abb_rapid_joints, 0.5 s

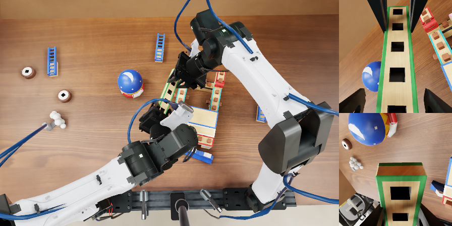R joints 23 113 102 -67 -38 45, 345 9 191, -9 62 -78, -34 -75 -56, 31. L joints -60 74 44 -18 -50 3, 265 47 192, 88 0 -48, -32 -74 -59, 54. Camera 61 29 780, 30 -1 -95, -2 -100 0
T_ROB_R: MoveAbsJ [23.4,113.2,102.4,-67.2,-37.8,45.0], vmax, fine, tool0;
T_ROB_R: g_MoveTo 31.2;
T_ROB_L: MoveAbsJ [-60.2,73.8,43.7,-18.2,-50.1,2.7], vmax, fine, tool0;
T_ROB_L: g_MoveTo 54.1;

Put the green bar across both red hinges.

T_ROB_R: g_MoveTo 0.0;
T_ROB_L: MoveAbsJ [-59.3,73.9,43.6,-16.4,-47.8,3.2], vmax, fine, tool0;
T_ROB_L: g_MoveTo 55.0;
